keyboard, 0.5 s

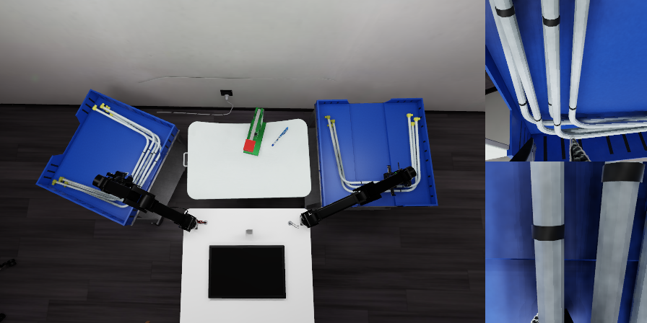R 810 1733 222, 10 99 0, 3 0 -100, 12. L -660 1602 247, 11 87 48, -91 -11 41, 24. Camera 1712, -2 98 20, 100 2 0

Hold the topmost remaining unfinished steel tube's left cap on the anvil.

R> a6 r71 s33 x12 L> d32 r40
